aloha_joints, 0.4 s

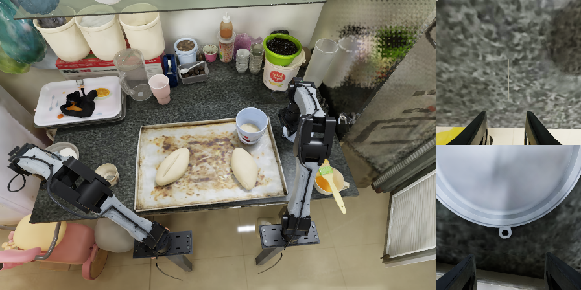R joints -10 127 108 -72 0 63, 420 -299 60, -2 1 -100, -95 -30 2, 52. L joints 58 118 100 -72 -1 56, 207 568 82, -1 0 -100, 5 -100 0, 29. Camera -177 33 964, 51 -3 -86, -7 -100 -1
[1.017, 2.065, 1.746, -1.257, -0.009, 0.970, 0.30, -0.167, 2.215, 1.891, -1.263, 0.001, 1.102, 0.53]

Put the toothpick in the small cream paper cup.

[1.020, 2.086, 1.639, -1.136, -0.004, 0.991, 0.25, -0.158, 2.243, 1.851, -1.194, 0.001, 1.110, 0.53]
